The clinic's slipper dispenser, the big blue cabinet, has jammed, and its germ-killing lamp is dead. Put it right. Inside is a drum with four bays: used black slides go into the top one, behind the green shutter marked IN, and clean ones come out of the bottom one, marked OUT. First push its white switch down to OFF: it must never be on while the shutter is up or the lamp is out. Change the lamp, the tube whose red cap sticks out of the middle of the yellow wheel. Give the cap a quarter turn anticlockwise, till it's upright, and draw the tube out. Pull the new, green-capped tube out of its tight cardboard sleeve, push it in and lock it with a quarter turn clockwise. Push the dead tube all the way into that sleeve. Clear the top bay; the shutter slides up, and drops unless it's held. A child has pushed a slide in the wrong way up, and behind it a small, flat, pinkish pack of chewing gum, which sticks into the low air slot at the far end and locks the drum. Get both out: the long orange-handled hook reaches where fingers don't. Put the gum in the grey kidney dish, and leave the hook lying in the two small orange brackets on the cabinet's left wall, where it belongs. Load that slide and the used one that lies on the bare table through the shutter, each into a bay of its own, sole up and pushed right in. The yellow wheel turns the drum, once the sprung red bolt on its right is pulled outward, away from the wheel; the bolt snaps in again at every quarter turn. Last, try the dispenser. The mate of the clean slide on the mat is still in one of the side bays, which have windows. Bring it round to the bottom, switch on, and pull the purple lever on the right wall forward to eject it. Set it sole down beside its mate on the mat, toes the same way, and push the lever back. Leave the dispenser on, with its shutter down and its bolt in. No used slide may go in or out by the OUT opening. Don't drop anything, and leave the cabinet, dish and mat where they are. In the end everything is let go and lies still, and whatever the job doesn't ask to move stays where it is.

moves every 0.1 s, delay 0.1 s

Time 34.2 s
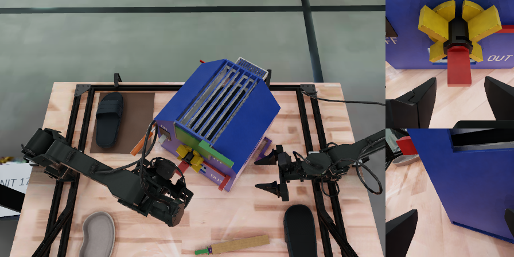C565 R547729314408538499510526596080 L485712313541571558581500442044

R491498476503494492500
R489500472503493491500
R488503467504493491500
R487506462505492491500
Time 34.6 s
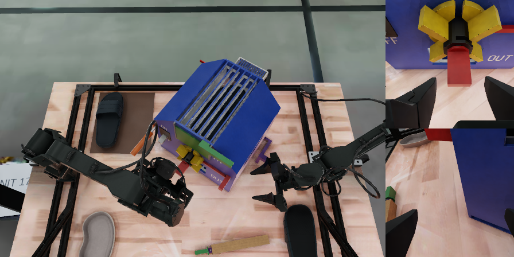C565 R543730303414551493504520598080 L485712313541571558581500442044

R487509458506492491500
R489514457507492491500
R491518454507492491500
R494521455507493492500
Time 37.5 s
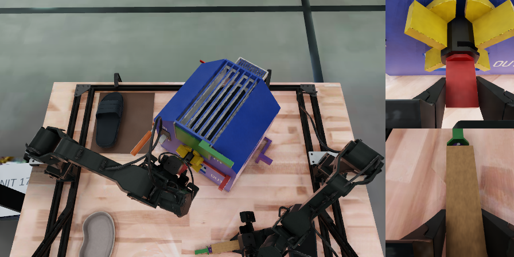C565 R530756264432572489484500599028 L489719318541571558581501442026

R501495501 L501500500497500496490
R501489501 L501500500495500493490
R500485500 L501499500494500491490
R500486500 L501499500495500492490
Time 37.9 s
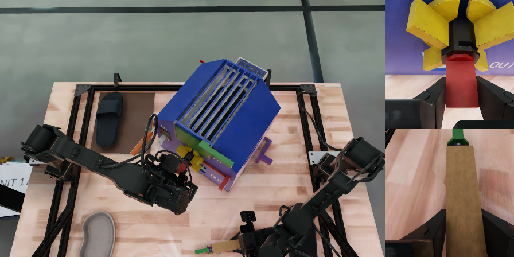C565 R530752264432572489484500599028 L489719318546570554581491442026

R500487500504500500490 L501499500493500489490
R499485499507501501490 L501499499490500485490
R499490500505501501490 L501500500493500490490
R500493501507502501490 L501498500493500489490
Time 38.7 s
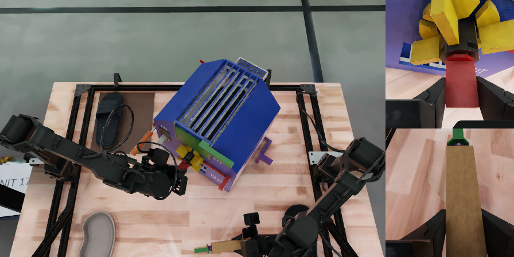C565 R529745264430571508489478597028 L490719317570561537570450449026

R500492501513503501490 L501499500489500483490
R499491501513503501490 L502498500488501483490
R499491502513503501490 L501499500488501484490
R499491502513503501490 L501498500489500484490
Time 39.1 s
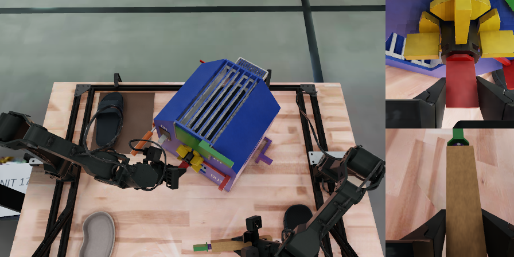C565 R529741265430568523493461592028 L490718317583549528556428459026

R499491502513503501490 L500499500489500483490
R500492502513503501490 L500499500489500483490
R500492501513503501490 L500499500488500483490
R500492501513503501490 L501499500488500484490
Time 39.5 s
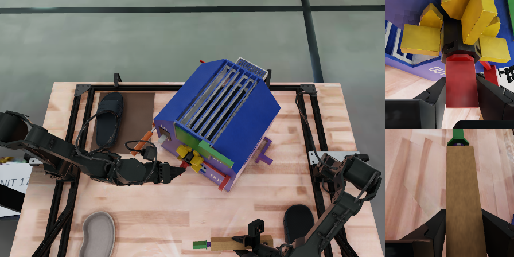C565 R529738265431561538496445583028 L490718317592532522537412472026

R499491501513503501490 L501499500489500483490
R499491502513503501490 L500499500489500483490
R499491502513503501490 L499500501489500484490
R500494501508502501490 L500500501489500484490
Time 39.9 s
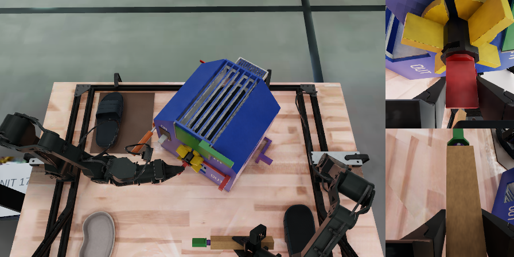C565 R528735266432552551500431572028 L490718317597513518516402487026

L500500501488500483490
L500500500493500490490
L500500500497500497490
L497500495501500501490
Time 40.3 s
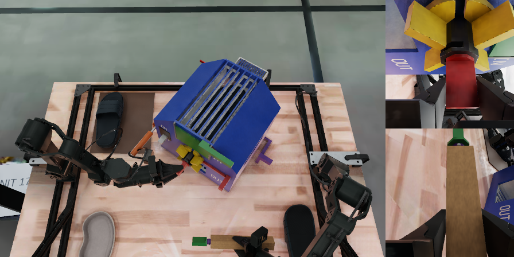C565 R528734266432551553501429570028 L491717317599501517501400498026

L493501491
L491501488501500502490
L492501488501500503490
L492501488501500503490
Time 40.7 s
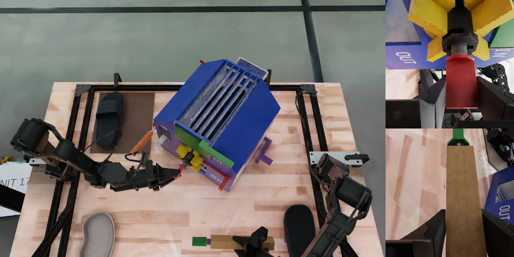C565 R528734266432551553501429570028 L488717313598503517504400497026

L491501488
L493501492501499502490
L494500491502500503490
L493501490503500505490
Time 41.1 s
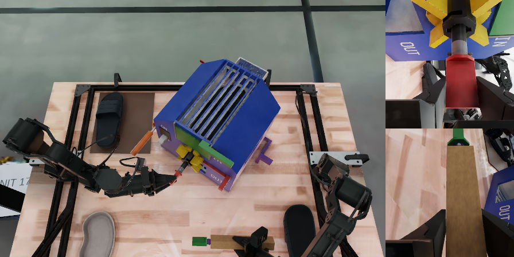C565 R528734266432551553501429570028 L485717309598506517507400495026

L492500488503500505490
L491500488504499505490
L492500488504499505490
L493500490503500505490
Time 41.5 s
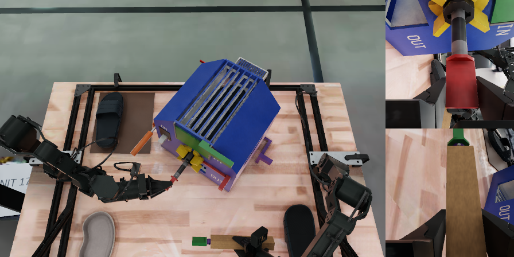C565 R528734266432551553501429570028 L481718303598512518514402489026

L493500491503500505490
L492500489503500505490
L492499488503499504490
L492499488503499505490
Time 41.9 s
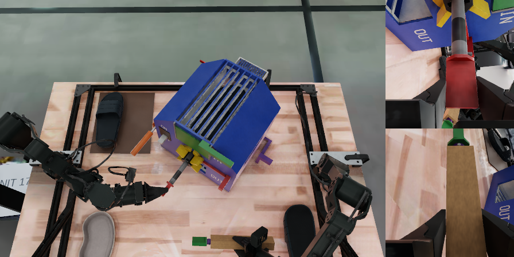C565 R528734266432551553501429570028 L478718299597518518521404484026

L492499488503500505490
L493499489503500504490
L493499489502500504490
L492500489503499505490
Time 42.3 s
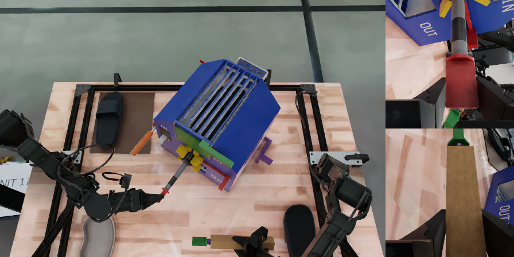C565 R528734266432551553501429570028 L475718295595523519527406479026

L492499488503499505490
L492499488503500505490
L492500488503500505490
L493499490503500504490
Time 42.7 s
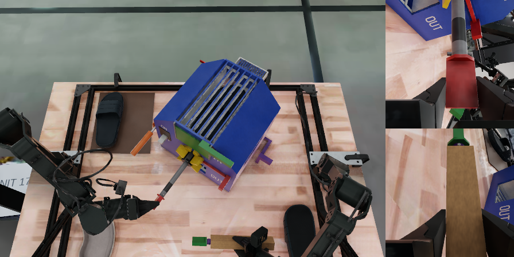C565 R528734266432551553501429570028 L471718290593529520534409475026

L493498489502500504490
L493500489503499505490
L492499488503499505490
L492499489503500504490
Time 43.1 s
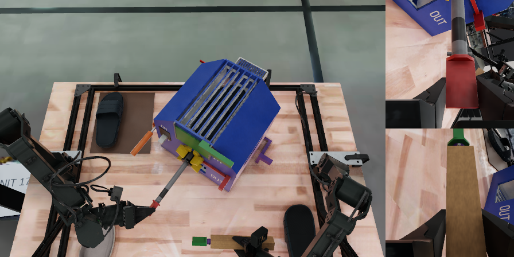C565 R528734266432551553501429570028 L468718285591534522540413471026

L493500491503500504490
L495499491502500503490
L496499492502500503490
L495500493502500503490
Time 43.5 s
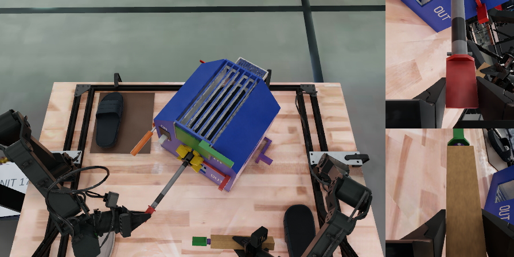C565 R528734266432551553501429570028 L465718282590538523544416468026

L495500494502500503490
L496499494
L497498494501499501490
L497500495502499502490
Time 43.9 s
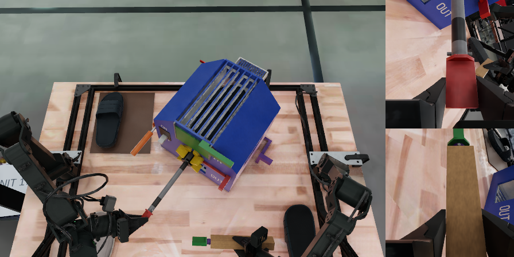C565 R528734266432551553501429570028 L464718279588541524547419466026

L497500496
L498499496501500502490
L498498496
L498499496501500501490
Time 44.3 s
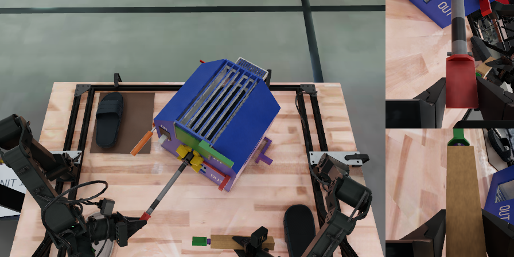C565 R528734266432551553501429570028 L462718278587543525549421464026

L498500496501500501490
L498499496501500501490
L498498496
L498499496501500501490
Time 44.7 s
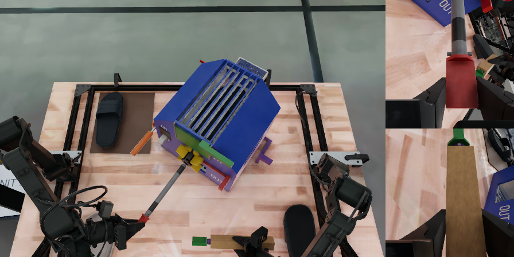C565 R528734266432551553501429570028 L461719276586544526551422463026

L498499496501500502490
L497499496
L498499496501500501490
L499499497
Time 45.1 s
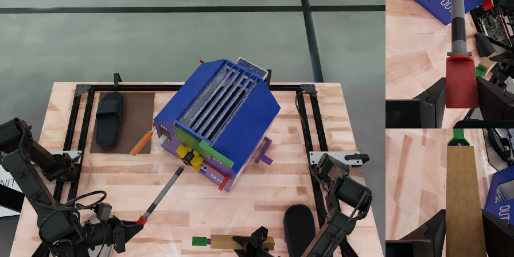C565 R528734266432551553501429570028 L460719275585545526552424462026

hold
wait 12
L500501500
L500504499502502502490
L500508497505505504490
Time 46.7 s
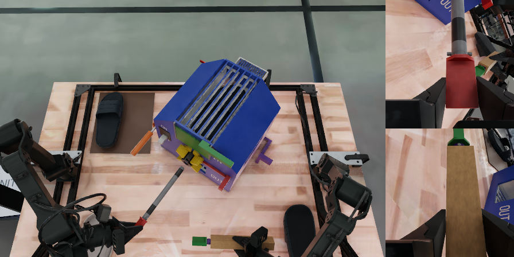C565 R528734266432551553501429570028 L460719275585546526553424461026

L500512497508507506490
L499515496510509508490
L499517495512511509490
L499518494513514510490
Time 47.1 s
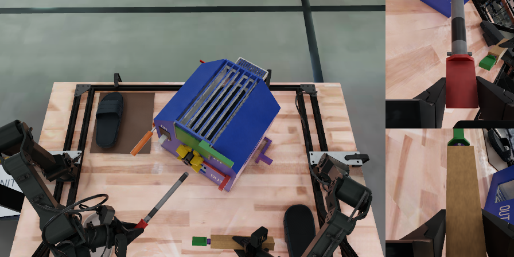C565 R528734266432551553501429570028 L460724273583551523554436445026

L498521494515516510490
L498522493516517510490
L498522494516518510490
L497522493515519510490
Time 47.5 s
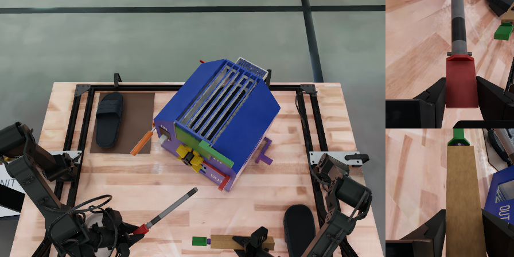C565 R528734266432551553501429570028 L459733271580559515546458422026

L496522494516519510490
L496521493515520509490
L496520494514520507490
L496519494513519506490
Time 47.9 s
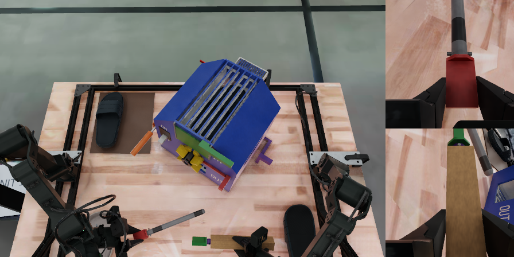C565 R528734266432551553501429570028 L458741269575566507526480406026

L496516494512518506490
L496514495511517505490
L497512496509515504490
L497510496507512503490
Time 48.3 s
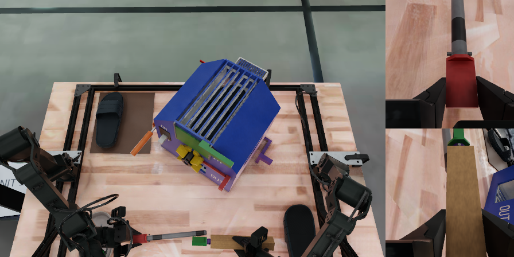C565 R528734266432551553501429570028 L456747267571571500504496400026

L498507498505509502490
L498504499503505501490
L499502499
hold
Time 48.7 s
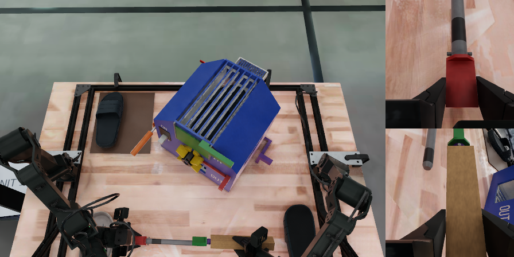C565 R528734266432551553501429570028 L455749267569572498496501400026

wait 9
L500506500
L500512499
L500515501
L500515501
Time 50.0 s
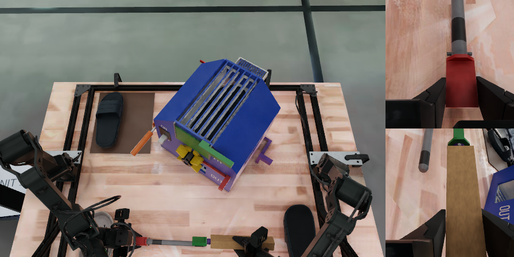C565 R528734266432551553501429570028 L455752267569572497496501400026

L500511501
L500504500500500500520
L499501500500500500520
L500500501500500500515
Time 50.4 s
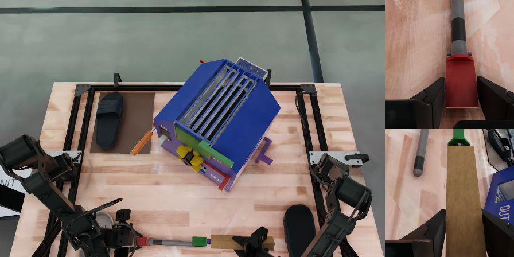C565 R528734266432551553501429570028 L455755267569572497496500400042

hold
hold
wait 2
L496482501
L492462500
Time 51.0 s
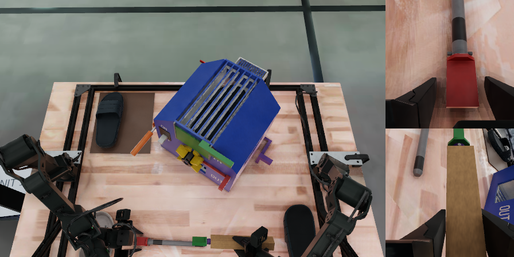C565 R528734266432551553501429570028 L455753267569572497496500400044

L491453501
L490453501
L495472501
L498491500
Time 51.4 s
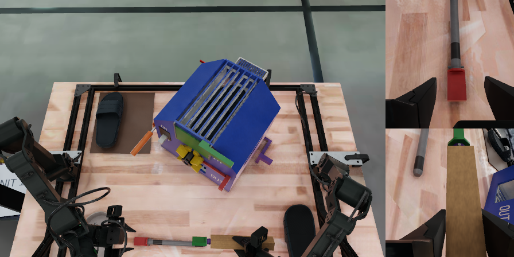C565 R528734266432551553501429570028 L452736267569572497495501400044

hold
hold
hold
L503501499499500501500
L510502497494499502500
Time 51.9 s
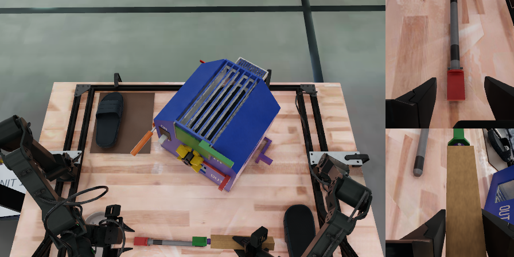C565 R528734266432551553501429570028 L452736267569572497496500400044

L521504492487497503500
L531505489482497504500
L540503489478497504500
L548497491474498503500
